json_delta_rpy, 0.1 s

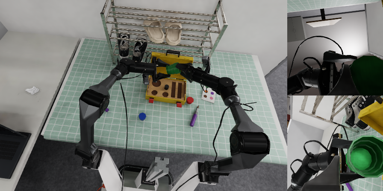R 414 -102 289, 54 79 -28, 20 -45 -87, 75. L 426 -41 253, 14 -97 -19, 98 11 17, 55. Camera -117 40 910, 50 3 -87, 11 -99 3

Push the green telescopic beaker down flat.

{"right": {"position": {"x": 1.2, "y": 2.1, "z": -1.2}, "grip": 0.75}, "left": {"grip": 0.14}}
